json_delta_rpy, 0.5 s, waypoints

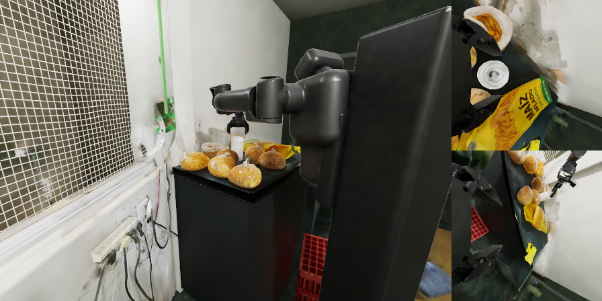R 267 -442 255, 77 29 -57, 36 -93 1, 103. L 726 104 184, 64 -18 -75, -26 -96 0, 103. Camera -599 519 416, 94 -23 -25, -24 -97 0

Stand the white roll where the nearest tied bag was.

{"left": {"position": {"x": 0.6, "y": 1.7, "z": -48.6}, "rotation": {"roll": -0.1, "pitch": 0.0, "yaw": 0.0}}}
